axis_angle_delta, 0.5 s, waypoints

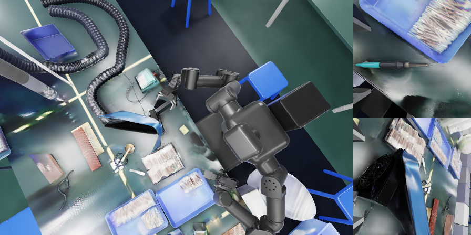R 252 -423 207, 73 34 -60, 40 -92 -3, 107. L 191 166 108, 3 -1 -100, -82 -58 -1, 87. Camera 341 -102 1505, -9 -16 -98, -85 52 0

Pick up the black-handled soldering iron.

left position: -0.8 -0.2 -0.4; rotation: 0.46 0.67 -0.57 1.8; gripper: 8.7
